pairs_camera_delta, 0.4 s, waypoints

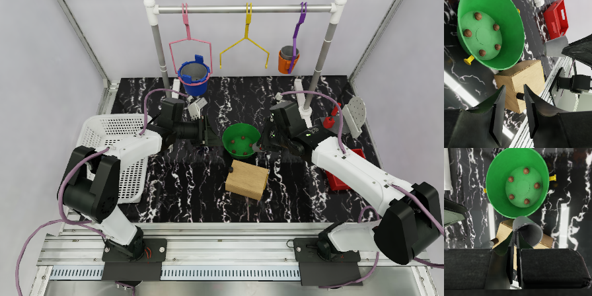R 122 -18 807, -32 -16 94, 93 15 34, 4. L -15 -20 846, 86 0 51, 51 -5 -86, 24. Camera 850, -2 -51 -86

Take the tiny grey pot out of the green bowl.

R: position x=+70 y=+26 z=+39 rotation rx=-10.7 ry=+17.9 rz=-11.1 grip=-4 | L: position x=+13 y=-42 z=+35 rotation rx=+15.6 ry=-11.8 rz=+2.4 grip=-1
